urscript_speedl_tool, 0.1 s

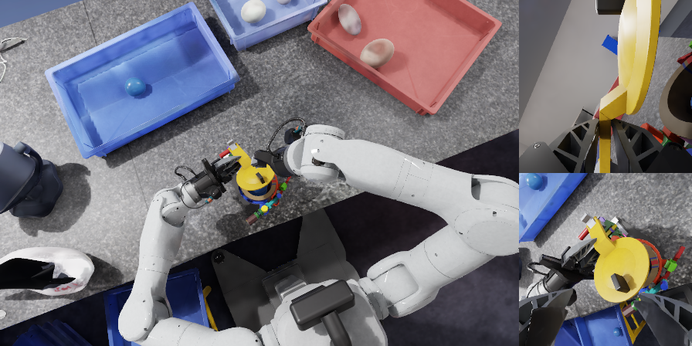R 22 863 231, -41 90 14, 89 43 -14, 64. L -62 1010 297, 82 1 58, 30 85 -44, 10. Camera 1257, 0 97 24, 100 0 0

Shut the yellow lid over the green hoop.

speedl(in_tool([0.000, 0.000, 0.000, 0.00, 0.00, 0.00]), a=5) # right
rq_move(51) # right
speedl(in_tool([-0.007, 0.026, -0.001, -0.03, -0.03, 0.47]), a=5) # left
rq_move(255) # left
